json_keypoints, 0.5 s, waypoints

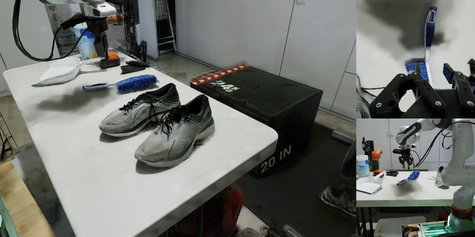R 571 280 125, 2 -1 -100, 61 79 1, 49. Camera 136 -601 449, 57 61 -54, 72 -69 -3
{"arm": {"points": [568.3, 281.2, 244.9, 550.2, 252.5, 124.8, 592.4, 307.1, 125.2]}}

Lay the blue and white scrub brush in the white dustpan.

{"arm": {"points": [576.1, 283.9, 139.0, 555.7, 255.5, 18.9, 597.7, 311.6, 19.0]}}
